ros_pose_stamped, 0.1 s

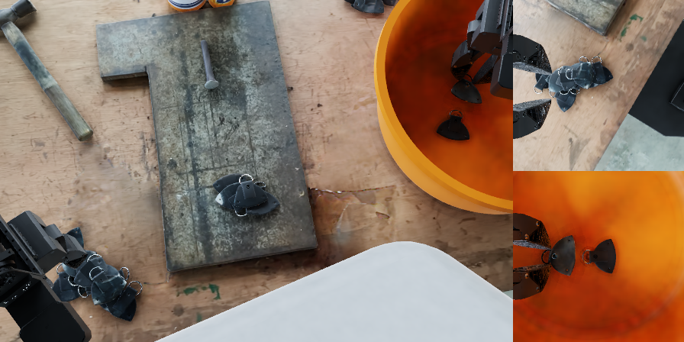R 495 -390 46, 1 0 -100, 41 91 0, 19. L 280 247 113, 0 1 -100, -51 86 1, 32. Camera 144 12 839, 30 -5 -95, -17 -99 0
right_pose: {position: {x: 0.4952, y: -0.3903, z: 0.0461}, orientation: {x: 0.212, y: 0.977, z: 0.002, w: 0.005}}
right_gripper: {position: 0.0189}
left_pose: {position: {x: 0.2796, y: 0.2472, z: 0.1127}, orientation: {x: -0.263, y: 0.965, z: 0.003, w: 0.001}}
left_gripper: {position: 0.0319}

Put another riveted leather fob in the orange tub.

right_pose: {position: {x: 0.4931, y: -0.3891, z: 0.0332}, orientation: {x: 0.210, y: 0.978, z: 0.000, w: 0.001}}
right_gripper: {position: 0.0000}
left_pose: {position: {x: 0.2796, y: 0.2472, z: 0.1128}, orientation: {x: -0.263, y: 0.965, z: 0.003, w: 0.001}}
left_gripper: {position: 0.0331}
